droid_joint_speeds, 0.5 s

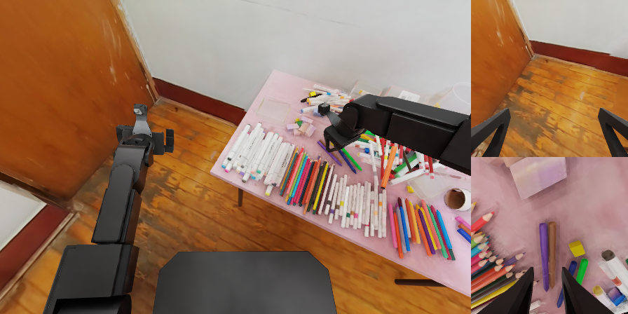R joints -50 39 78 -68 -67 -1 65, 575 -281 35, 0 1 -100, 50 -87 -1, 31. L joints 5 -9 1 87 0 0 -34, 604 280 85, 85 10 -52, 2 -99 -16, 99. Torso joints 160. Base. Camera 218 27 594, 50 0 -87, 0 -100 0

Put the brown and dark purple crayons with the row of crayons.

[0.00, 0.00, 0.01, 0.00, 0.01, 0.00, 0.00, 0.67, 0.00, 0.00, 0.00, 0.00, 0.00, 0.00, 0.00, 0.01, 0.000, 0.000, 0.000, 0.000]
